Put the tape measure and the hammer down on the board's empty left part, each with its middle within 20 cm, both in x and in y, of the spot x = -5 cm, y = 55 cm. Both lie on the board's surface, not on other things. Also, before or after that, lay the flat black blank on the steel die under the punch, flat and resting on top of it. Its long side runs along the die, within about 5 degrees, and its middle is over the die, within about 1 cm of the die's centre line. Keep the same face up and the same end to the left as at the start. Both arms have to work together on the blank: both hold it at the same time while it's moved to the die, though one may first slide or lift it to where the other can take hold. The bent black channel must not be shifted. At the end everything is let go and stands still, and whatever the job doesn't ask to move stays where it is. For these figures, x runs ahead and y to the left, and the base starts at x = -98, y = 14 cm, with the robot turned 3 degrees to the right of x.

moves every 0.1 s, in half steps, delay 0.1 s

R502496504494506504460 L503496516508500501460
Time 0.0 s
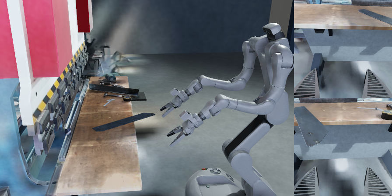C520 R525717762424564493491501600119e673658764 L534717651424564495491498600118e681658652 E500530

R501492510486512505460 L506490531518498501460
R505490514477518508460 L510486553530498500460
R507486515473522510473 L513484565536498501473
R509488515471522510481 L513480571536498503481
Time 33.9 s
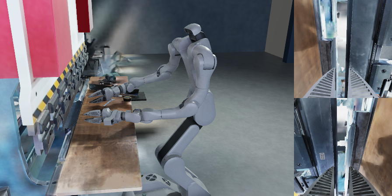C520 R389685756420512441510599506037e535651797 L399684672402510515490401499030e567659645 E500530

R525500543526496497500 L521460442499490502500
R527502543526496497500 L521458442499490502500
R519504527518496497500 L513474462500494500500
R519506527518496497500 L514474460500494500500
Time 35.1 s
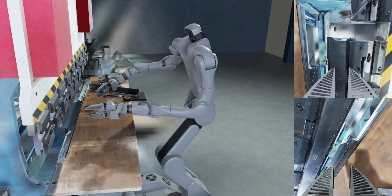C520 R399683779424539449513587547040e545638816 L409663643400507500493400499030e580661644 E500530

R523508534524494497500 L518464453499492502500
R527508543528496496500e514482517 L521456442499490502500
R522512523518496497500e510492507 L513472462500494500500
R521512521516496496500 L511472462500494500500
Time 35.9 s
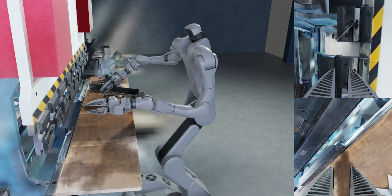C520 R406683793427554459513571570040e549630822 L415650626401505491495400499030e584660642 E500530

R522510538524496497500 L517464449500492500500
R525510543526496495500 L519454441499490502500
R520512523516496496500 L511470462499492502500e500502506
R520512525518496497500 L511468462499492502500e498502506
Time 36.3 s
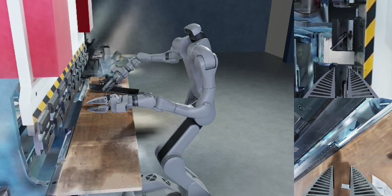C520 R409684800428560465513560579040e551627824 L418644617401505486495400499030e585660641 E500530

R523510536524496497500 L517462451499492502500
R525512543526496495500 L519452443499492504500
R520512525518496497500 L510468465
R519512527518496497500 L510468465498494501500
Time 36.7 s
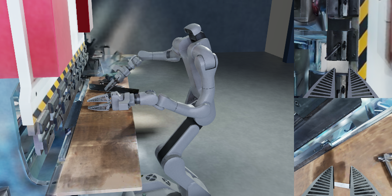C520 R412684806430566473512549587040e553625826 L421637608402504481496400499030e585660641 E500530

R522512538522496496500 L517460451499492502500
R525514543526496495500 L519450441499490504500
R517512526518496497500e506500500 L511466462499494502500
R517512526518496497500e506502500 L511466462499494502500
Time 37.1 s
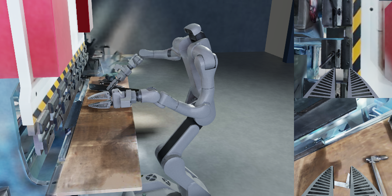C520 R416686814432571482511535593040e556622827 L424630599403503476497400500030e584660639 E500530

R520510537522496496500 L517460449499492502500
R523510542526496497500 L520452439499490502500e485500495
R519510528518498497500 L511466462499494502500e487500500
R519510528518498497500 L510464467499494504500
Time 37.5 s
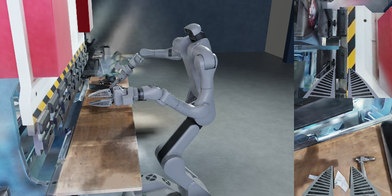C520 R419687820433573490509522597040e557621828 L428623589404502471497400500030e583659637 E500530

R520510539522496496500 L515460455499492502500
R524512545526496495500 L519452443499492502500
R519510528518498497500 L513464462499494502500
R515516519511498497500 L510468465499494504500
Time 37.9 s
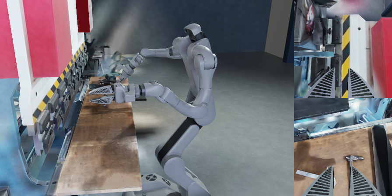C520 R422688827434575498508509599040e559620829 L430617581405502468498400500030e581659635 E500530

R514522525511498499500 L514468458499494502500
R512522522509498498500 L515466456499492502500
R512520516507498498500 L510468465499494502500
R508516515507498498500 L508476471
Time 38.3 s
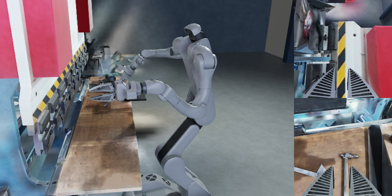C520 R424690831434575502507503600040e561619829 L433612575407501464499400501030e579658633 E500530

R507514510 L506482481501496502500
R508518509 L503492490
R506522508 L502496494
R505522510 L501498496
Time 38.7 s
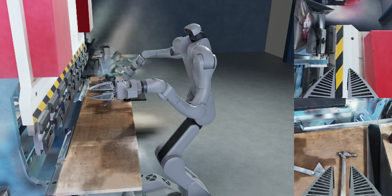C520 R425693832434575503506501600040e562619829 L433609572407500463499400500030e578658631 E500530

R505516510 L501498496
R506514508 L501498496
R507516506e504512493 L501498496
R506518508e504512493
